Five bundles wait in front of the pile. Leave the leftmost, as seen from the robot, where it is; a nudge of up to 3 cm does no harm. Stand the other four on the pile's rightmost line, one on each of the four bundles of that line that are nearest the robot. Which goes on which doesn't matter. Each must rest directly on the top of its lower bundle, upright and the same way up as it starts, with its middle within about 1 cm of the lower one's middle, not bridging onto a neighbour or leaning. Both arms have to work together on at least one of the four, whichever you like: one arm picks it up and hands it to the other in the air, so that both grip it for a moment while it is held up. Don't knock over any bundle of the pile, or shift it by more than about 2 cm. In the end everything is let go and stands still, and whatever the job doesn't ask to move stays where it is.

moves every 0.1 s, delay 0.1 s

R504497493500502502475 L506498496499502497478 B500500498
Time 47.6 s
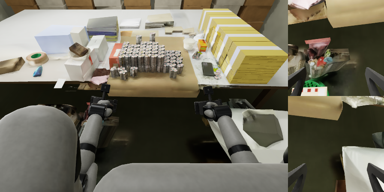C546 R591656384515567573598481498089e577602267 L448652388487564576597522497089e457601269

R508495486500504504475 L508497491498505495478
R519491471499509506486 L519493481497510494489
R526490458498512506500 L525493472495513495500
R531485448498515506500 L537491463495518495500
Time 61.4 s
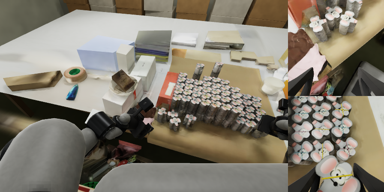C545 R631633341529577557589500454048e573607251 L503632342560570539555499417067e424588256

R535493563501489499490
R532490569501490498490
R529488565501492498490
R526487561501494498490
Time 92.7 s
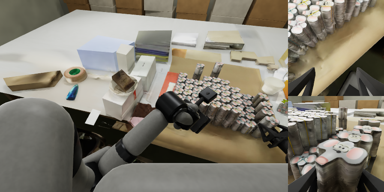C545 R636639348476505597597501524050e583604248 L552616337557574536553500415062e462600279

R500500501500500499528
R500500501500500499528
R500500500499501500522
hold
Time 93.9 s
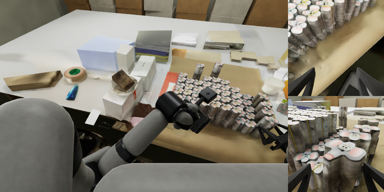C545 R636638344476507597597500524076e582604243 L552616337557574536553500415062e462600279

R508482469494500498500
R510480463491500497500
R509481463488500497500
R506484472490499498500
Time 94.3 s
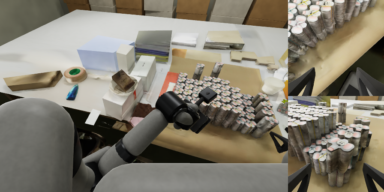C545 R640632332477519595597500524076e581603231 L552616337557574536553500415062e462600279

R503487482494499498500
R500494493
R498497498e497501500
R500497500e497502503
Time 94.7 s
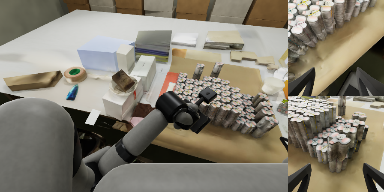C545 R641628325477527594597499524076e581600224 L552616337557574536553500415062e462600279

R501497500
R500495502
R500496502
R500497501
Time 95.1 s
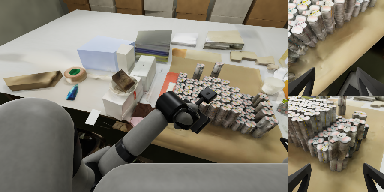C545 R641629325477527594597500524076e580601224 L552616337557574536553500415062e462600279

R500498501
hold
hold
hold
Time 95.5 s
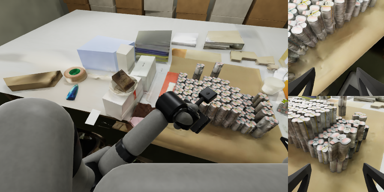C545 R641628325477526594597500524076e580601225 L552616337557574536553500415062e462600279

hold
hold
hold
hold
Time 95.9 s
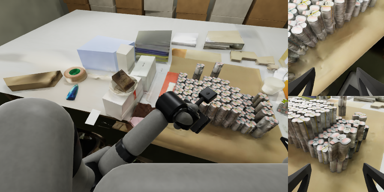C545 R641628325477526594597500524076e580601225 L552616337557574536553500415062e462600279

hold
hold
hold
hold
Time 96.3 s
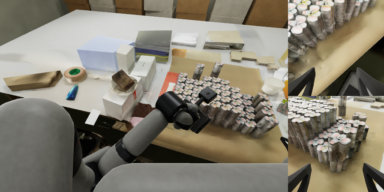C545 R641628325477526594597500524076e580601225 L552616337557574536553500415062e462600279

hold
hold
hold
hold
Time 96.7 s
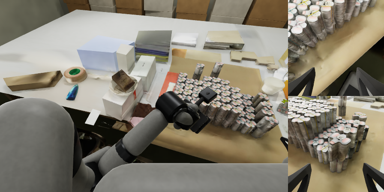C545 R641628325477526594597500524076e580601225 L552616337557574536553500415062e462600279

done
